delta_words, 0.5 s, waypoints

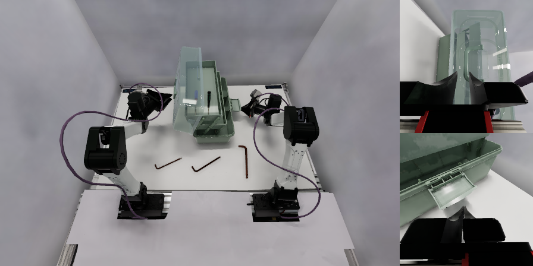R 229 795 634, -81 20 55, 56 0 83, 0. L -170 645 594, 47 15 87, 28 -96 2, 30. Camera 854, -2 86 51, 100 2 0

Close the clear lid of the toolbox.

R right 0 tipaway 0 L right 13 up 4 away 15 tipaway 1 ccw 3 tipleft 1 open 1
